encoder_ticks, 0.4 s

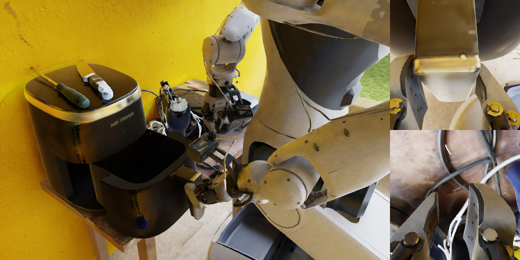R joints -14 -79 -24 -104 -47 -49 58, 254 37 120, 3 7 -100, 43 90 7, 21. L joints 169 -92 -97 -120 86 -7 15, 125 302 129, 85 5 -52, 5 -100 0, 42. Camera -204 737 619, 52 -68 -52, -80 -61 0
1892,1150,1780,865,1513,1492,2711,21,3970,1000,948,679,3027,1968,2214,42

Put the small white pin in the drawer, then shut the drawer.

1860,1084,1704,958,1318,1412,2587,14,3970,1000,948,679,3027,1968,2214,0
